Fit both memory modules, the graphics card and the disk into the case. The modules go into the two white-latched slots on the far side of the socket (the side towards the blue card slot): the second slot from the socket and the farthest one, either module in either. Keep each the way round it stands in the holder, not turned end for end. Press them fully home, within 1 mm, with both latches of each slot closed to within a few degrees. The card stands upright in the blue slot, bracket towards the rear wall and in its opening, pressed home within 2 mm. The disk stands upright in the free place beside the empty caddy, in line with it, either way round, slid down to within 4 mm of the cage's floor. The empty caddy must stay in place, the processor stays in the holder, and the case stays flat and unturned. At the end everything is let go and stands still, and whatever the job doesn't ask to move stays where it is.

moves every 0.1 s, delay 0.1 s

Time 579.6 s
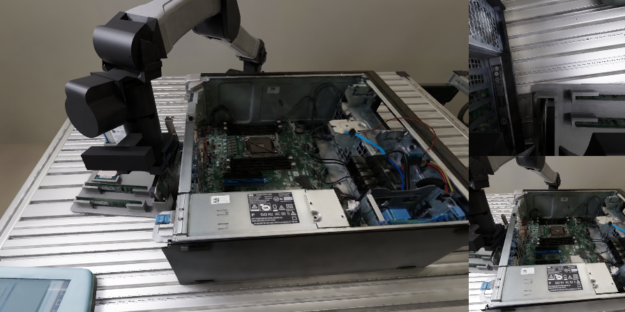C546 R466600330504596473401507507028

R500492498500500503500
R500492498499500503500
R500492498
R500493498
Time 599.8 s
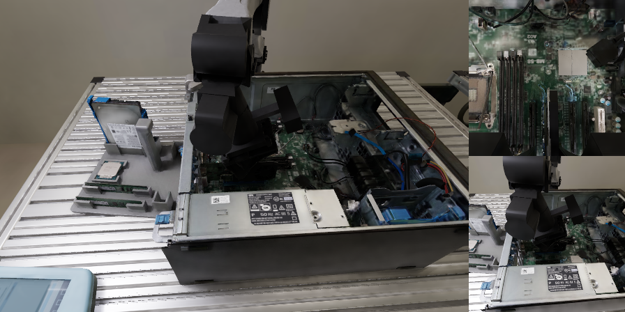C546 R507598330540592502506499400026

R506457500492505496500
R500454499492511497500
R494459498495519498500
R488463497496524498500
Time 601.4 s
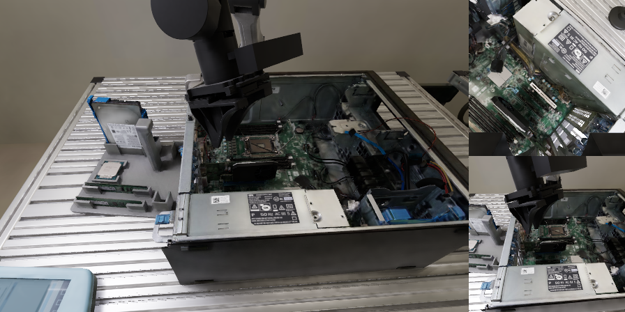C546 R497570322524588459430486430026

R469476500495533500500
R469478499495533500500
R469484500496533500500
R469485500496533500500
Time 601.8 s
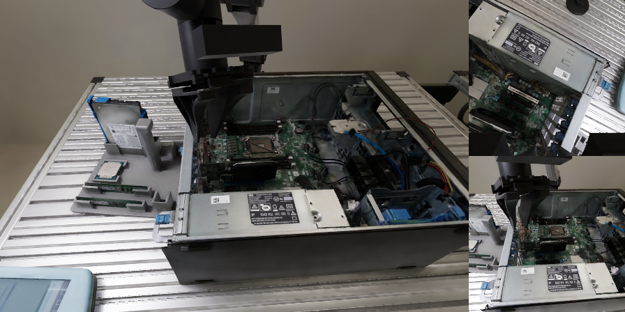C546 R489566320509586450411484456026

R468487499495533500500
R467490499495533500500
R467495500496533499493
R467498501497533499493
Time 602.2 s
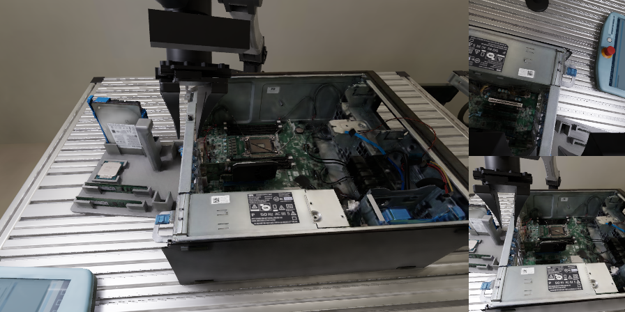C546 R482564319495584446403484484021

R468501499496533499500
R468507497496533499500
R469516498498533498500
R469522499500533497500
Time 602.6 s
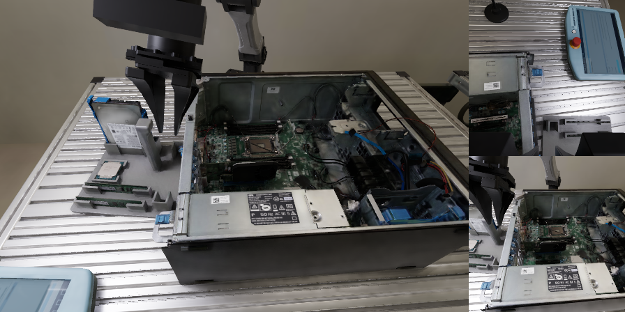C546 R476561318480580444402484513020

R469526499500533497500
R470526499499533498500
R471525501498533498500
R471524500497533499500
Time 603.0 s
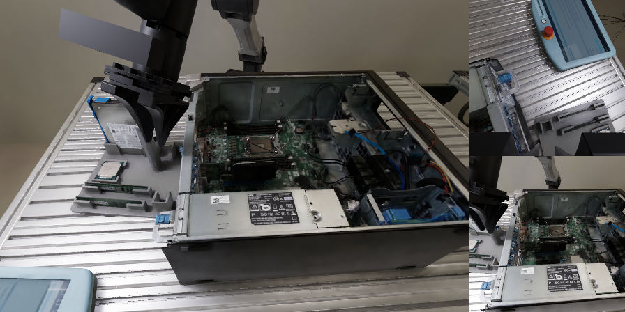C546 R470567317467580451409487540020

R471528501497533499500
R471531502498533499500
R471534503498533498500
R472535504498533498500
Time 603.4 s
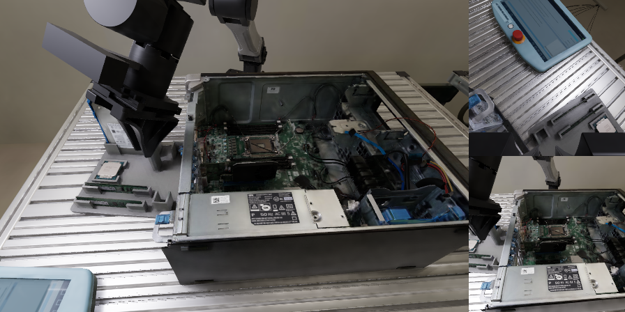C546 R464572317455579459424490564020

R472533506497533499500
R472530507496533499500
R472530509496533500500
R472532509496533500500
